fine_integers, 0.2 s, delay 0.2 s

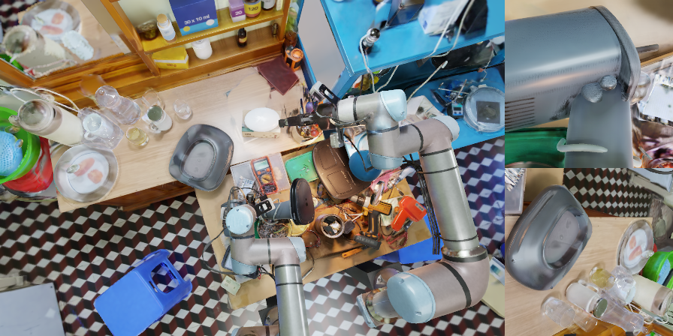R 736 46 428, 31 74 -60, -12 65 75, 34. L 510 228 132, 3 -15 -99, 92 -39 9, 87. Camera 516 227 1229, 14 -5 -99, -31 -95 0
73565,4643,42821,268,25393,11838,3448,50958,22753,13224,25081,16418,-830,8730

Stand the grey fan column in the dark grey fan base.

73563,4644,42822,289,25400,11850,3537,50819,22571,11992,25104,16458,-848,8760
